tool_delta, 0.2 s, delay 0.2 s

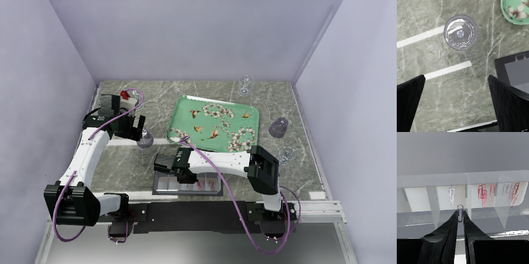R -29 875 297, 8 94 34, 100 -7 -3, 7. L -274 780 466, 15 83 54, 96 1 -29, 86. Camera 948, 1 86 52, 100 -1 0

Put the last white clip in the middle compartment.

R499487522506507502494 L500500500500500500500
